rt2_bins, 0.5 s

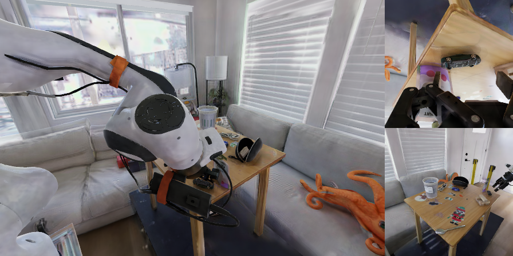R 429 -169 59, 53 27 -80, -35 93 8, 84. Camera 124 -454 402, 64 66 -39, 71 -71 -2

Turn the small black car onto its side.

0 125 121 123 125 107 140 14
